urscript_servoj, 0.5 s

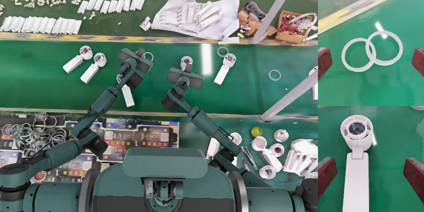R joints 143 -122 52 46 -28 -81 -116, 583 -109 89, 65 -18 -74, -26 -97 1, 63. L joints -127 -112 122 -57 18 55 -14, 683 115 59, 66 -19 -73, -42 -89 -16, 76. Camera -13 7 1197, 36 1 -93, 3 -100 0
servoj([2.4878, -2.1302, 0.9023, 0.8038, -0.4965, -1.4167, -2.0218]) # right
rq_move(68) # right
servoj([-2.2187, -1.9471, 2.1288, -0.9949, 0.3121, 0.9535, -0.2445]) # left
rq_move(29) # left

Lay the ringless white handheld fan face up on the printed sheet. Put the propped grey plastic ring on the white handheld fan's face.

servoj([2.5515, -2.1534, 0.9314, 0.6868, -0.4320, -1.3782, -2.0231]) # right
rq_move(73) # right
servoj([-2.2652, -1.9715, 2.1275, -0.8747, 0.3239, 0.8908, -0.2796]) # left
rq_move(30) # left
